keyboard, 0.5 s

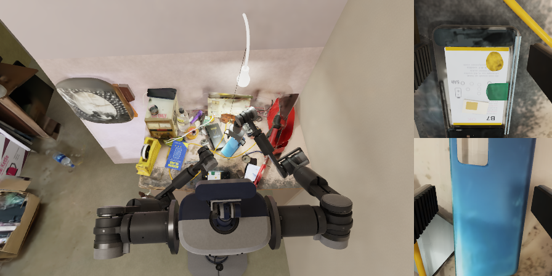R 139 1324 700, 0 98 18, 80 10 -59, 73. L -37 1340 485, 0 100 1, 3 -1 100, 72. Camera 1371, -2 88 48, 100 2 0

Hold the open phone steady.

R> d9 f22 s7 k1 e1 l1 z2 L> f16 x5
